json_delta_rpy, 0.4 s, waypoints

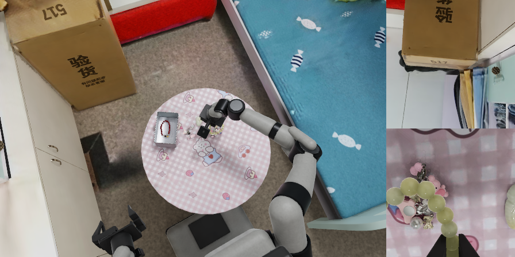R 485 -205 65, -4 7 -100, 84 54 0, 7. L 281 259 378, 78 -1 -62, -3 100 -4, 89. Camera 159 65 1291, 27 -15 -95, -48 -88 0

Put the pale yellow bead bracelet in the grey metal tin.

{"right": {"position": {"x": 53.9, "y": 142.7, "z": 43.4}, "rotation": {"roll": 4.3, "pitch": -12.1, "yaw": 3.7}, "grip": 0.00}}
